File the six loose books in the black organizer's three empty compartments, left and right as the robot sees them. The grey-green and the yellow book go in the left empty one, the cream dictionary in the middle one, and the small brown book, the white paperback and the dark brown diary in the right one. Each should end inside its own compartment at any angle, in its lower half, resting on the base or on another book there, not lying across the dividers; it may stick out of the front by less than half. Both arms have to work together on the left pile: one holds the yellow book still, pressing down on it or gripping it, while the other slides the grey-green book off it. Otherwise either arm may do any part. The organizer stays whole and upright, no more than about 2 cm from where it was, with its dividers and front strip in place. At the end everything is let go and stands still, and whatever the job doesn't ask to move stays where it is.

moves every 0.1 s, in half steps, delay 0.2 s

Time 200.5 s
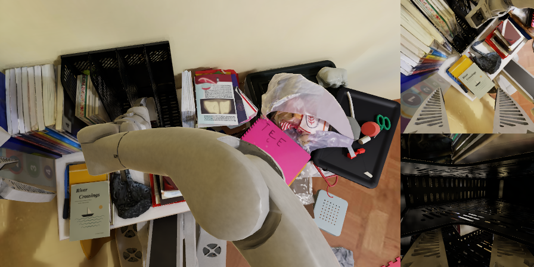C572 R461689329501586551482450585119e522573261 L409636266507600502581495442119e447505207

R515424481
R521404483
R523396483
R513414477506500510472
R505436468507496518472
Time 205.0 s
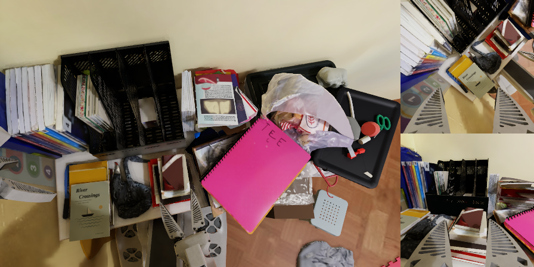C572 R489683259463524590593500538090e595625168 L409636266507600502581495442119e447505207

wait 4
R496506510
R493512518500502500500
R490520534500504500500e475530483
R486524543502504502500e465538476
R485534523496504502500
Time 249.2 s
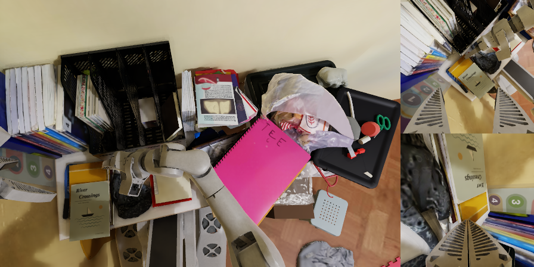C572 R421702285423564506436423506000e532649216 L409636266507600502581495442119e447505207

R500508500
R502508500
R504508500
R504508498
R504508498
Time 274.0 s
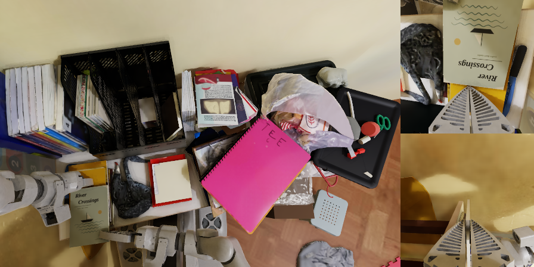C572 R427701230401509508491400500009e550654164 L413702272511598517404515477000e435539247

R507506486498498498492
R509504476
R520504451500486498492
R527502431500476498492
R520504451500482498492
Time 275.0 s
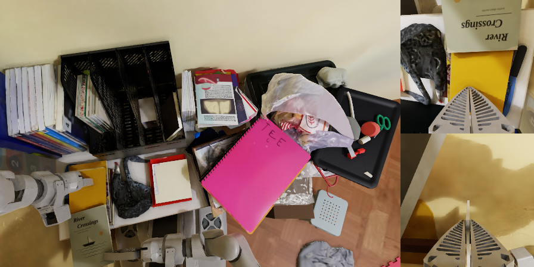C572 R434700213401509489491400499008e558652167 L413702272511598517404515477000e435539247

R520496455500484498492
R521462485502496494492
R526422501502504490492
R522422491500504494493
R515444481500502496493e547472480
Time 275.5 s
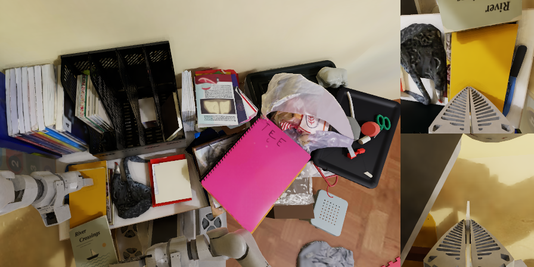C572 R440696207403514481486401497008e563650168 L413702272511598517404515477000e435539247

R508470490e536480496
R504492496
R498496496
R498494498
R498494498
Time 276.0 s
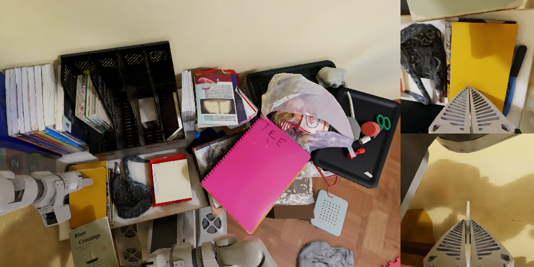C572 R443687205403518482483402497008e570646164 L413702272511598517404515477000e435539247

R498492498
R498494500
R498496500
R498496500
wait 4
R523490515492506502493
R547482528484512501493
R561486535480516499493
R559486529476514499493
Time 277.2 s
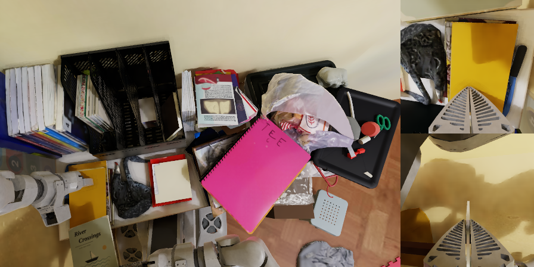C572 R445683208402515485485401501008e572645163 L413702272511598517404515477000e435539247

R555486526478514499493e548464498
R558478539476516501493e554460502
R564468555472520501493
R559466559470520503493
R550464556468520505493
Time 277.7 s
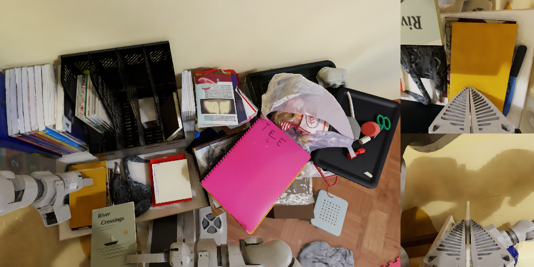C572 R459675218400509498490404524008e582637162 L413702272511598517404515477000e435539247

R539460560468520507493
R533458560470518507493
R525456559470518509493
R519454557470518509493
R511454557471518511493
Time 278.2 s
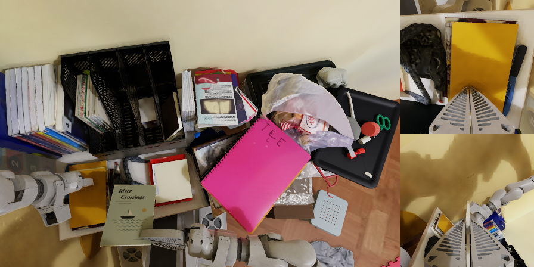C572 R469661235401502515506415552008e591628162 L413702272511598517404515477000e435539247

R505454556471516511493
R502454556471518513493
R498454556471518513493
R494458554471518513493
R492458556473518513493e497500488
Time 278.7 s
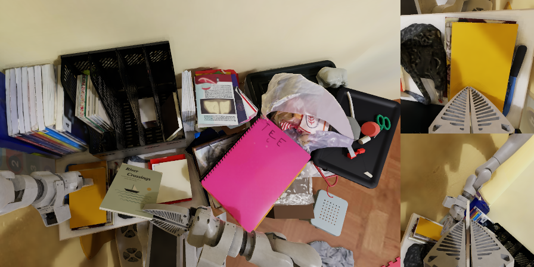C572 R471648252405497532526434571008e596622162 L413702272511598517404515477000e435539247

R490462556473520515493e491510484
R487462557473522515493
R483464557473522515493
R481464557473522513493
R481464561475524513493
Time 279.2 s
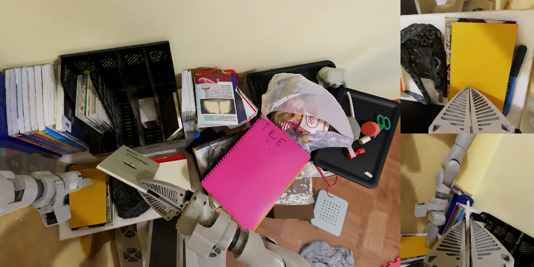C572 R469637268415496552550462578008e594624160 L413702272511598517404515477000e435539247

R479468561477524513493
R477470563477526511493
R477468565479528511493e431576517
R475468565482528509493e413586526
R473470567482530509493
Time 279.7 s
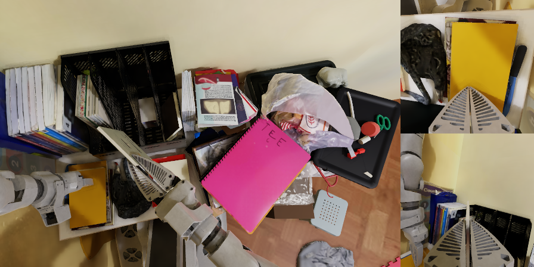C572 R464634282428502569568484571008e586633162 L413702272511598517404515477000e435539247

R471474569484530507493
R469474571486530507493
R465478571488534505493
R463486570488536503493
R478482547494522502493
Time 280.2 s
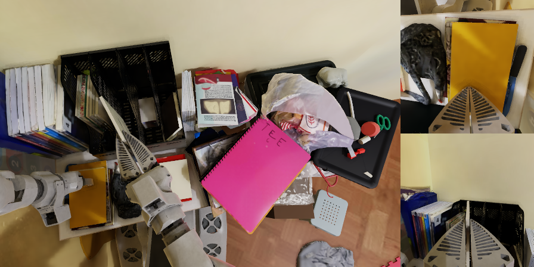C572 R456633296449514585585500552008e558652171 L413702272511598517404515477000e435539247

R474488545494520500493
R468504555492530496493
R470498543494522500493
R478510537500514500493e432488495
R482538539502516498493e447488484
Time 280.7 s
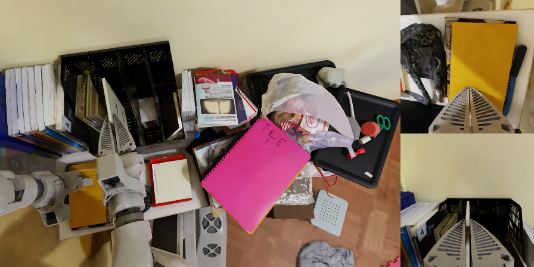C572 R449634308470522593595503530008e527656179 L413702272511598517404515477000e435539247

R479536521498510500493
R491540516502504502493
R501552518508502502493
R501558516508500500493e519504477
R507560512506500502493e513502473
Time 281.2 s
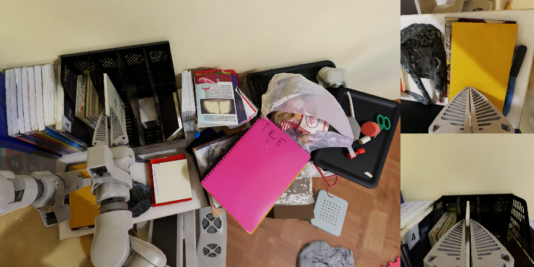C572 R445643315478521595597503522008e518654177 L413702272511598517404515477000e435539247

R513564513502502506493
R516554511502502506493
R516542509500502506493
R514536507500502506493
R514532505
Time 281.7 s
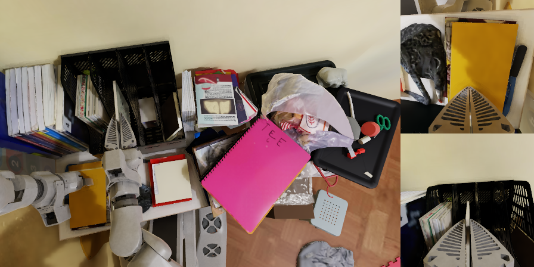C572 R446657317477518596597506522008e523655173 L413702272511598517404515477000e435539247

R512526505500500504493
R512520507
R510514506
R508512504
R508510504
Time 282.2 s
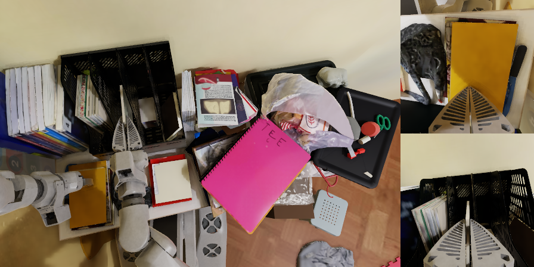C572 R448664318477518596597510522008e525655171 L413702272511598517404515477000e435539247

R508510504
R508508504
R508508504
R506506504
R506504504500500502516
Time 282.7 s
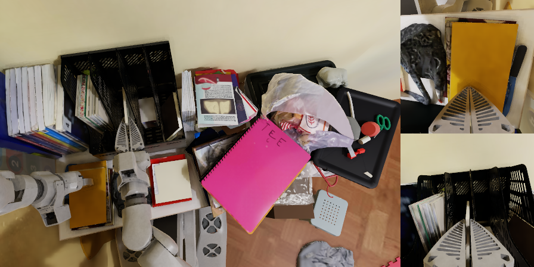C572 R449667318477518596597510522008e525655171 L413702272511598517404515477000e435539247

R504500504502500502516
R504498504502500500513
R504500502
R502498502
R504498502
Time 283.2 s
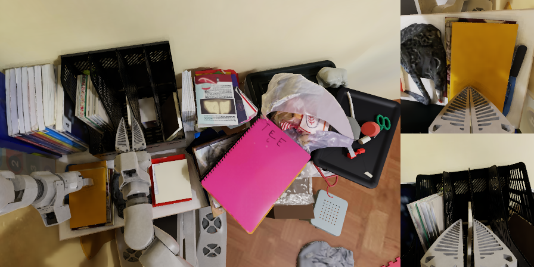C572 R450668318477518596597511522022e526655171 L413702272511598517404515477000e435539247

R502498502
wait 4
R502484490
R505470478
R508448460
R506434444
R501454442508494492514
R492482446515490485514
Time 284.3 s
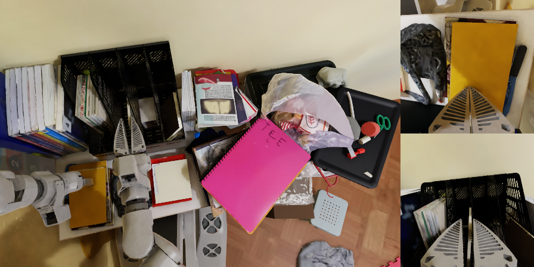C572 R451659313477517596597510522022e528655168 L413702272511598517404515477000e435539247

R486506449521486481508
R482514451523482479500
R482526449523480475500
R484526447525480475500
R484526449525480477500e558490497
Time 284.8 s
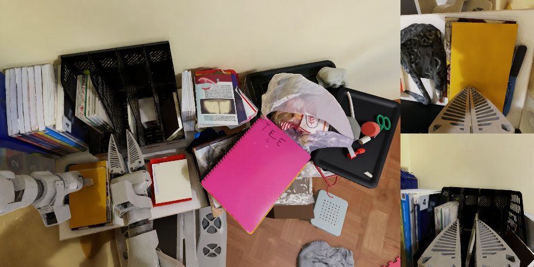C572 R449656301468506595594491532035e541655164 L413702272511598517404515477000e435539247

R484526449525480477500e552490498
R485530443523480477500
R487530441521478477500
R489528443523478477500
R489528441523478477500
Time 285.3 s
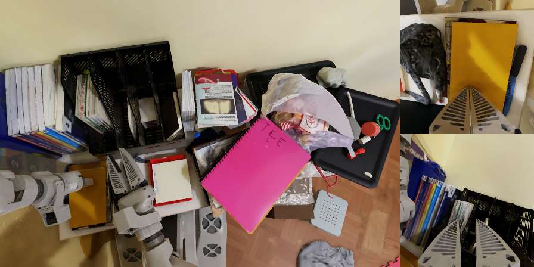C572 R445662288452494588583463542035e555652164 L413702272511598517404515477000e435539247

R491530442523478477500
R491530442523478477500
R493532442523476477500
R495532440523476479500
R497532440523476479500e532484509
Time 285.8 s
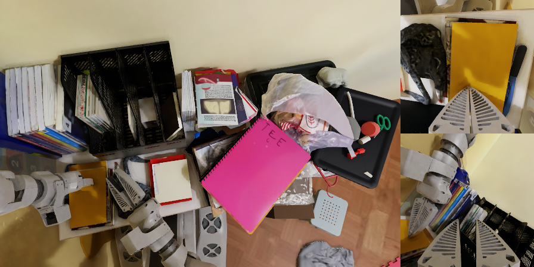C572 R442668273435488575564438546035e567649167 L413702272511598517404515477000e435539247

R497532442521476479500
R499534442521476479500
R499534440523476479500
R499536440523476479500
R499536442523476481500
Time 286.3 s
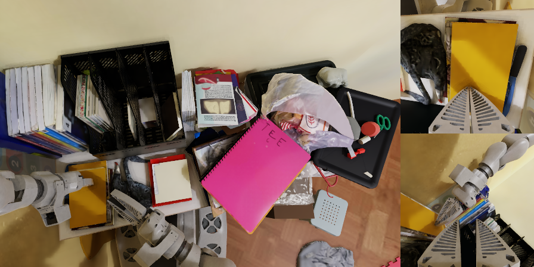C572 R441676258418489557540419542035e575645171 L413702272511598517404515477000e435539247

R501534442521476481500
R502532444523476481500
R500534444523474481500
R502536446523474481500
R504534448523474481500
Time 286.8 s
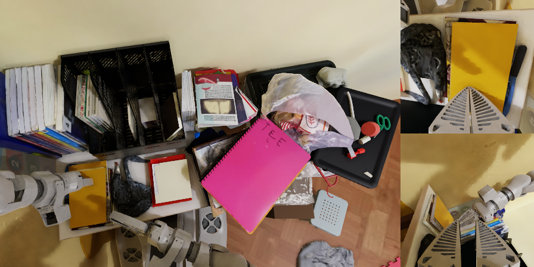C572 R441685242406495534515405527035e581641176 L413702272511598517404515477000e435539247

R504534448523476481500
R502534450523476483500
R502530452521476485500
R501518472512484491500
R497520484506490494500
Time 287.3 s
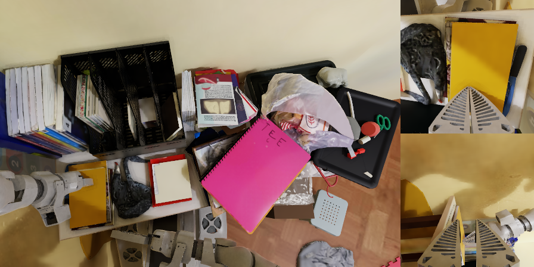C572 R441693230401505515496400509035e583639180 L413702272511598517404515477000e435539247

R491528484506492496500
R491530486504494496500e482514497
R493520488502496498500
R495512488
R494512490
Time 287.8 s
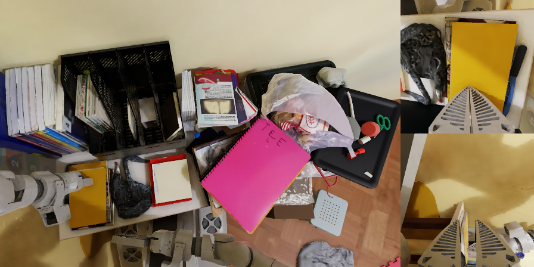C572 R440700227401510508490400501035e581641182 L413702272511598517404515477000e435539247

R494514492
R494512492
R494510494
R494510494
R494510494
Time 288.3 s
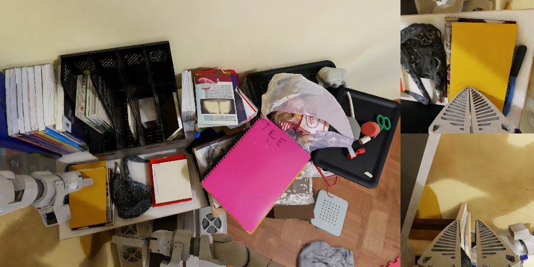C572 R439703226401510508490400501035e579643182 L413702272511598517404515477000e435539247

R494506494
R496502494
R498500492
R500500492
R500500492
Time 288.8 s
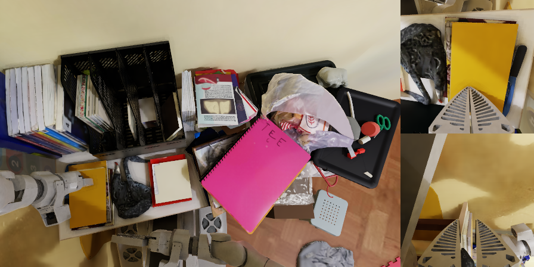C572 R438704226401510508490400501035e578644182 L413702272511598517404515477000e435539247

R500500496
hold
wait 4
L498492506
L497482514
L495482524
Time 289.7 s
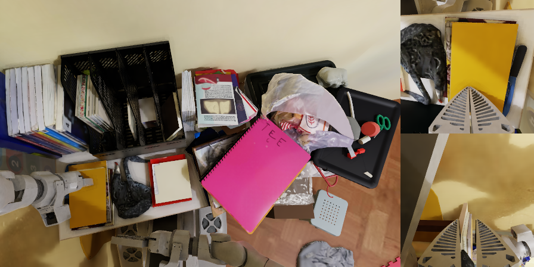C572 R438704226401510508490400501035e578643182 L413702272511598517404515477000e435539247

L493488530
L491492532502498502500
L493494530
L493494532504496500500
L495496520
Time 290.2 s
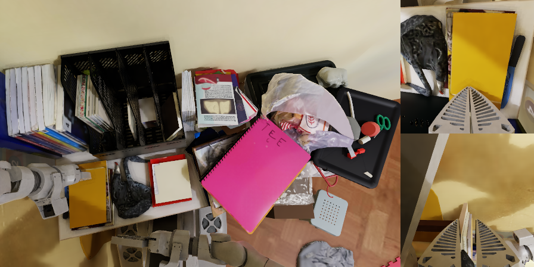C572 R438704226401510508490400501035e578643182 L412699277510598517404514477000e435537246

L495498520
L493498528
L491500532502496502500
L493500530e510510504
L495500528
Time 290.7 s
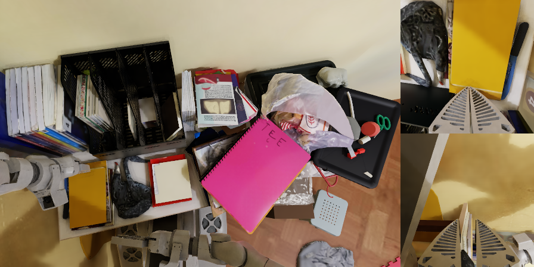C572 R438704226401510508490400501035e578643182 L410699283510598519404515476000e434538247

L495500530502498500500
L497500520
L495506520
L495510524502498502500
L493512526e508520508
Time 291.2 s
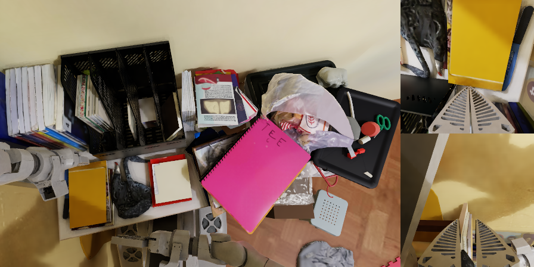C572 R438704226401510508490400501035e578643182 L409699290509597521404514475000e434540248

L497508518
L502512508
L504518504
L502518502
L502514504
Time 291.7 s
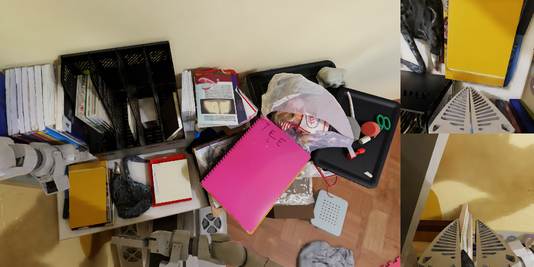C572 R438704226401510508490400501035e578643182 L407702293508597522404513474000e435544249

L504506496
L507500488
L511500478
L511498476
L511498472
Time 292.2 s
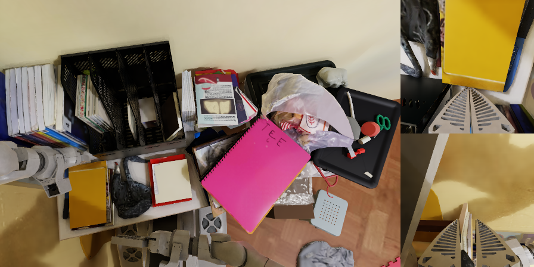C572 R438704226401510508490400501035e578643182 L407704291508597522404513474000e435545250

L509498482
L509498482
L509498476
L511500472
L509500482
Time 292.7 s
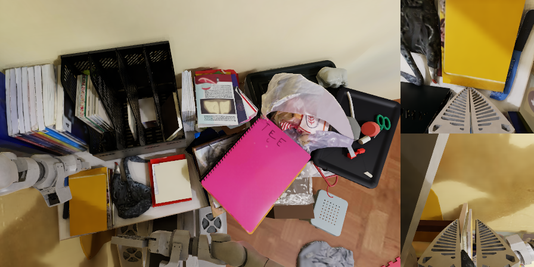C572 R438704226401510508490400501035e578643182 L408704285508597522404513474000e436544249

L509498480
L509498476
L509498472
L509498482
L507498484
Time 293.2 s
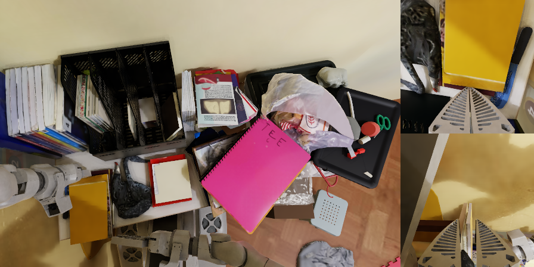C572 R438704226401510508490400501035e578643182 L410704279508597522404513474000e437542248

L507500484
L504478492e492474490
L500458504e491458482
L491424514500496500500
L483400515
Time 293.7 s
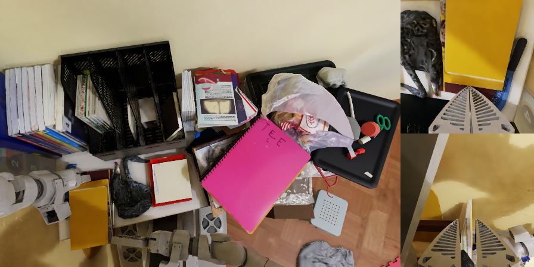C572 R438704226401510508490400501035e578643182 L410701275508597522404513474000e437538246

L481386515500496504500
L481386511498496506500
L484408507498496506500e497432442
L487430511e486448453
L500462508
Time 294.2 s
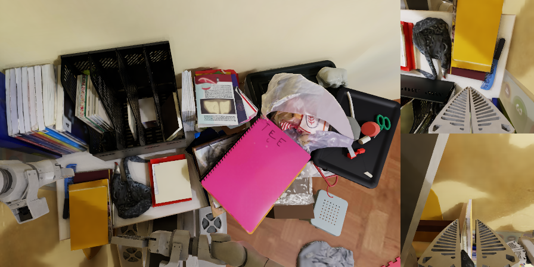C572 R438704226401510508490400501035e578643182 L405676277503598520405509470000e438521234

L502486506
hold
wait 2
R493500512
R487498523502502498500
R471498521
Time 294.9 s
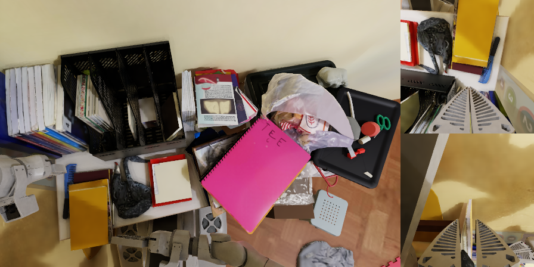C572 R438704226401510507490400501035e577644182 L405671278504598520405510470000e437516230

R457496514
R463496512
R476500509
R486502507
R492502506
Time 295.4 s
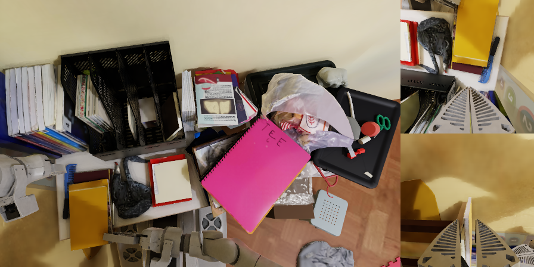C572 R431704228401510508490401501035e574646184 L405671278504598520405510470000e437516230

R496502504500502500465
R498502504500502500465
R500502504500502500485
R500504502500500498489
R500504502500500498489
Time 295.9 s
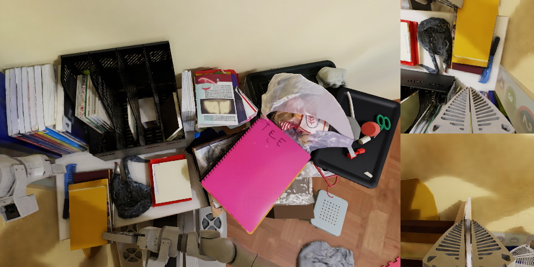C572 R429703229401510508490400501012e573647184 L405671278504598520405510470000e437516230

R502504502500500498489
R506490494
R509474488
R521442475498492494490
R531412467498486492490
R531416467500486492490
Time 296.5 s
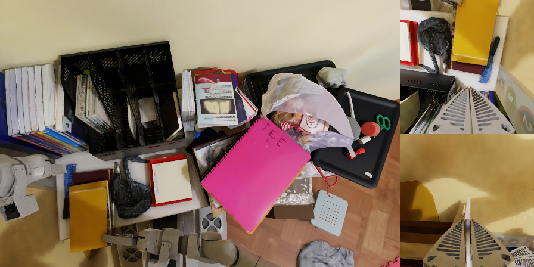C572 R431699226401513506487401501012e577644184 L405671278504598520405510470000e437516230

R525436475502488494490
R515464487502494498490
R504484498
R500494502
R498494502
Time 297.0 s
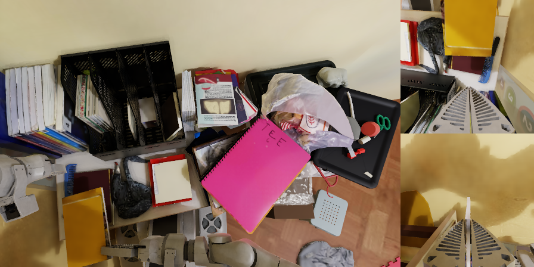C572 R436686221402517499483402500012e587636185 L405671278504598520405510470000e437516230

R498494502
R498494504
R498494502
R498494500
R500496500
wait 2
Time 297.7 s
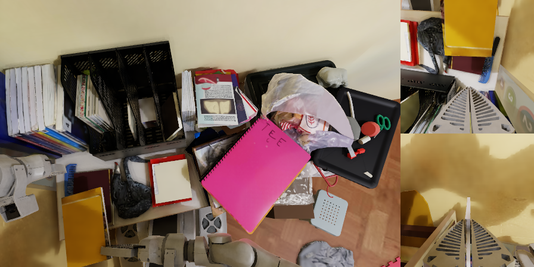C572 R436686221401517499483401500012e587635185 L405671278504598520405510470000e437516230

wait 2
R516488505492506504490
R534476508482512507490
R548468512476518509490
R555462516471520513490
R555456524471522515490
R551454532473522517490
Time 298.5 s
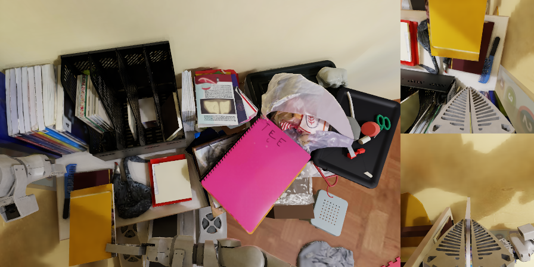C572 R444678225401509509493402518011e592629181 L405671278504598520405510470000e437516230

R542450540475522519490
R536446544475522521490
R530440547477520523490
R524436551479520523490
R518430553479520523490e499498478
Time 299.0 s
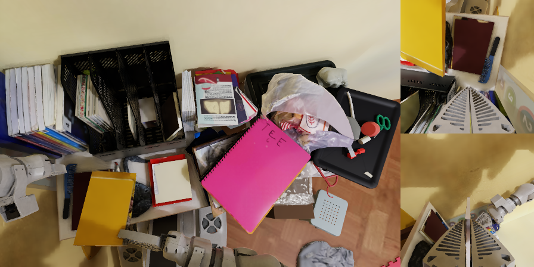C572 R455663237404495529517409539011e598622177 L405671278504598520405510470000e437516230

R514430555479522525490e497504474
R508434542475520527490
R506428552477520527490
R504424556479520525490
R501424558481520525490
